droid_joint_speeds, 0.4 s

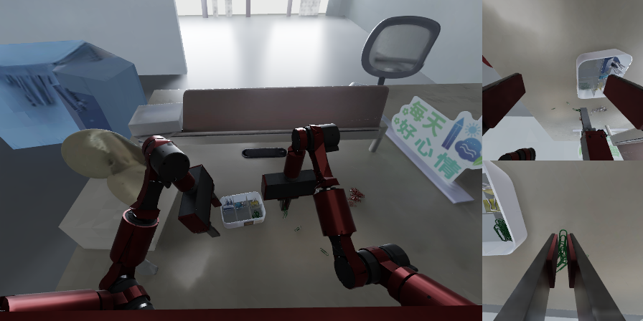R joints 142 -105 -93 -65 -7 118 3, 532 -148 62, 0 1 -100, 13 -99 -1, 10. L joints -110 -116 128 -108 -10 125 -141, 448 72 127, 0 -34 -94, 100 1 0, 92. Torso joints 554. Base. Head 0 45. Camera 92 -5 717, 71 0 -71, -1 -100 -1

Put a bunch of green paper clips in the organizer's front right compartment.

[0.12, -0.27, 0.14, 0.33, -0.24, -0.20, 0.88, 0.93, 0.00, 0.00, 0.00, 0.00, 0.00, 0.00, 0.00, 0.01, 0.000, 0.000, 0.000, 0.000, 0.00, 0.00]
